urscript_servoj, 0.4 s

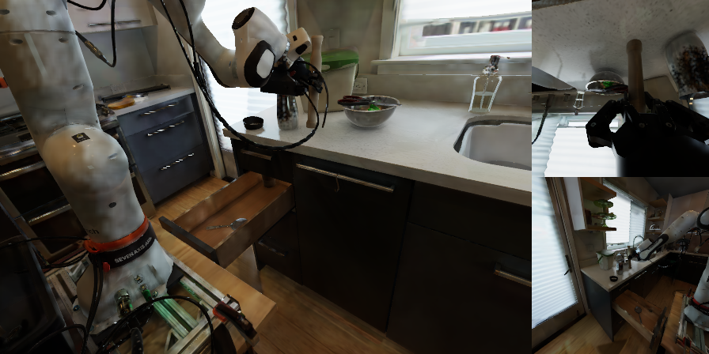R joints -5 5 -3 -134 0 188 1, 682 -82 167, 75 -9 -66, 13 99 0, 37. Camera -100 -567 370, 62 61 -50, 64 -76 -13
servoj([-0.0794, 0.0840, -0.0452, -2.3360, -0.0073, 3.2822, 0.0142])
rq_move(145)

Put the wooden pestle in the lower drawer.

servoj([-0.0685, -0.1597, -0.0362, -2.4134, -0.0366, 2.8756, 0.0289])
rq_move(255)
